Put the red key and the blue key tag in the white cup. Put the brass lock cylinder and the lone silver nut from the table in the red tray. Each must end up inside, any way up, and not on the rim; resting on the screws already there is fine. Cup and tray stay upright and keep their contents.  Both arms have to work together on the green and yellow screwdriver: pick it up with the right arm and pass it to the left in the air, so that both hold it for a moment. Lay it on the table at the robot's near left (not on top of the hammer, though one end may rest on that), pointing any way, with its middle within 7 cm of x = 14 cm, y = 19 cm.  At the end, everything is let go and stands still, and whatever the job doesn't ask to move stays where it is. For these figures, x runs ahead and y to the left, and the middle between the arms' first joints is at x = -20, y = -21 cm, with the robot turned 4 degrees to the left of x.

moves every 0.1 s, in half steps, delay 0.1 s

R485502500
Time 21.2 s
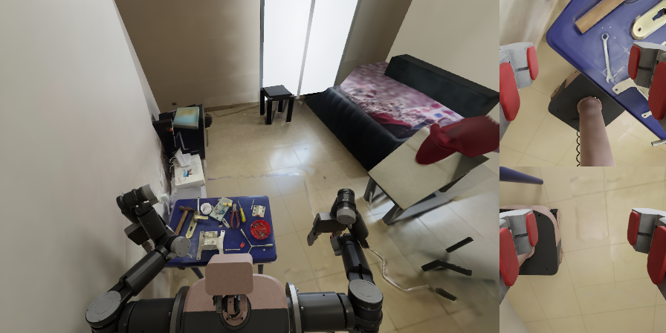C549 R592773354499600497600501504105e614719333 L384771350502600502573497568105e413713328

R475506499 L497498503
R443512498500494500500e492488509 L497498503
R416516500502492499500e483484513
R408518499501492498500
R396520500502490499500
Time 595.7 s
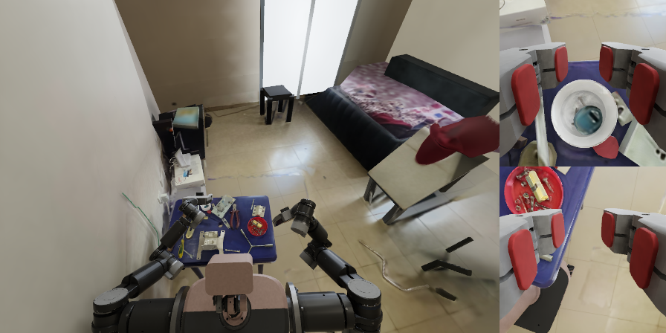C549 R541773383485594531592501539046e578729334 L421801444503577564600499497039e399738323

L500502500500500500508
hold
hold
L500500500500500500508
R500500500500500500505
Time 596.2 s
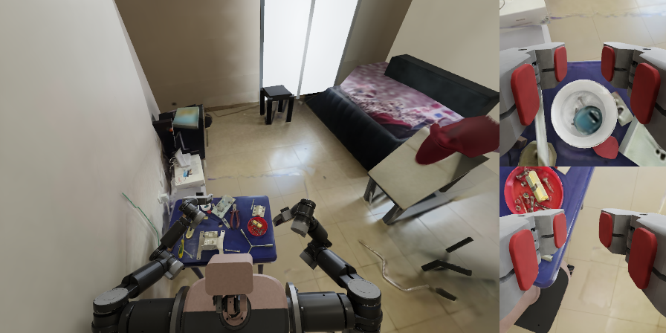C549 R541773383485594531592501539049e578729334 L421801444503577564600499497043e399738323

hold
L500500500500500500508
R500500500500500500505 L499500498
L499500496
L501500496500500500507
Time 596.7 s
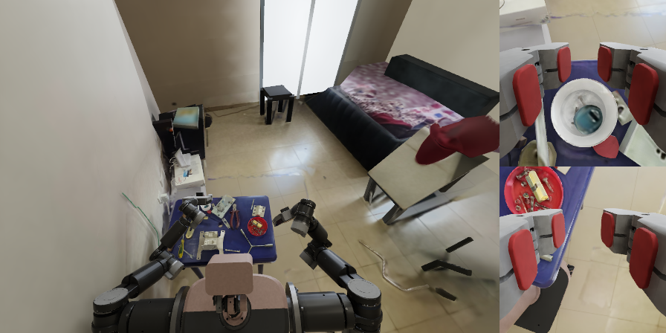C549 R541773383485594531592501539042e578729334 L422801443503577564600499497046e399738323

R500500500500500500505 L501500496
hold
L499500496500500500508
L498500494
L500500494
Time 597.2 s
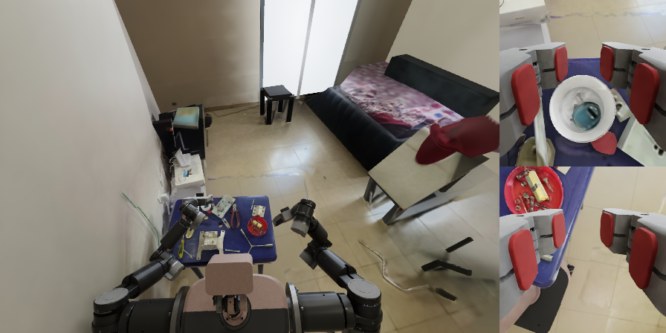C549 R541773383485594531592501539047e578729334 L422801442503577564600499497039e399739323

L501500496500500500508
L499500496
R500500500500500500505 L499500496
L501500496500500500507
L500500494
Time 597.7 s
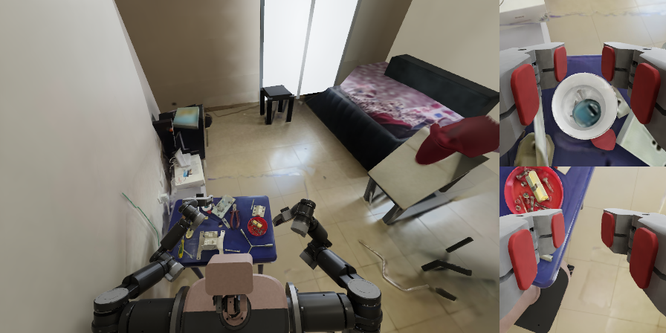C549 R541773383485594531592501539046e578729334 L422801441503577564600498497045e399740322

L498500494
L499500496500500500507
L499500496
L501500496
L501500496
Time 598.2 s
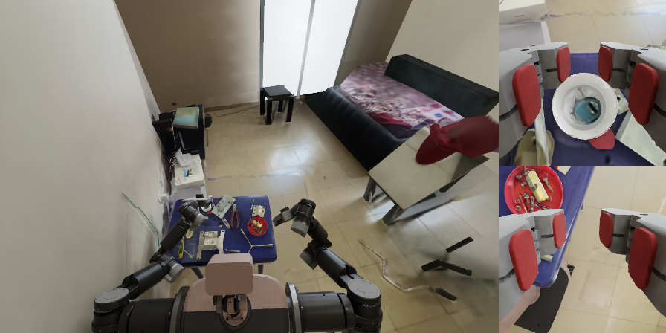C549 R541773383485594531592501539046e578729334 L422801440503577564600498497040e399741321

L500500494
L498500494
R500500500500500500506 L499500496
L499500496500500500505
L501500496
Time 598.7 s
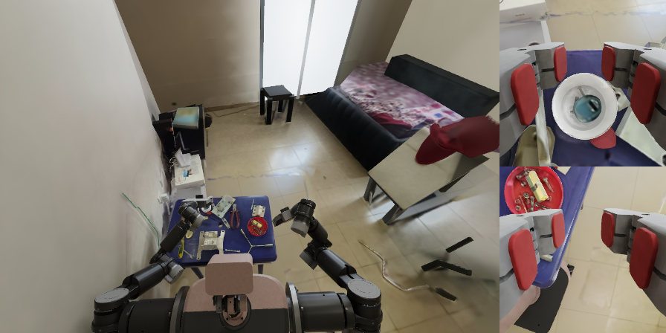C549 R541773383485594531592501539045e578729334 L422801439503577564600498497042e399742321

L500502494
L500500494500502500506
L499500496
L499500496
L498500494500500500507
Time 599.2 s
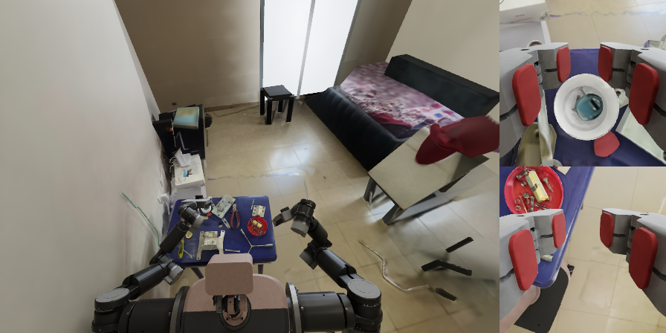C549 R541773383485594531592501539047e578729334 L422800438504577564600498496041e398743320

L498500494
hold
R500500500500500500505 L499500498500500500507
L499502498
hold
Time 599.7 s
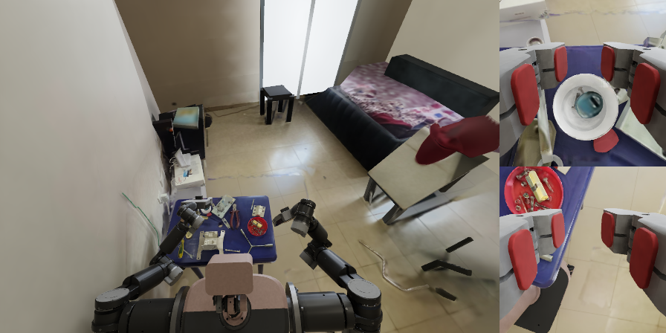C549 R541773383485594531592501539044e578729334 L422801437504577564600498496036e398744319

L500500500500500500507
hold
hold
L500500500500500500506
R500500500500500500505
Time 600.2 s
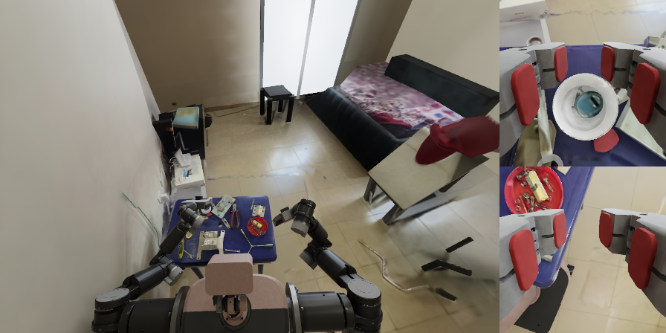C549 R541773383485594531592501539046e578729334 L422801437504577564600498496045e398744319

hold
hold
hold
hold
hold
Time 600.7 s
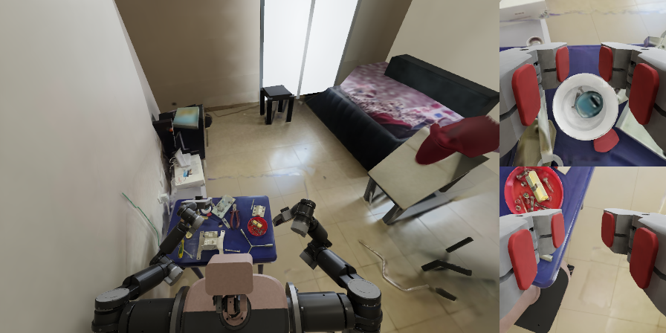C549 R541773383485594531592501539046e578729334 L422801437504577564600498496040e398744319

L500500500500500500506
hold
hold
L500500500500500500505
R500500500500500500505
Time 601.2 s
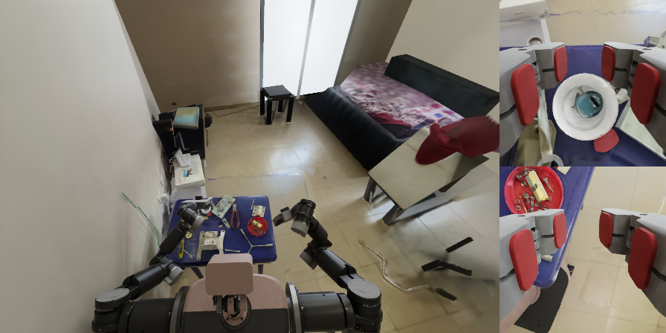C549 R541773383485594531592501539049e578729334 L422801437504577564600498496040e398744319

hold
L502500499500500500506
hold
hold
hold
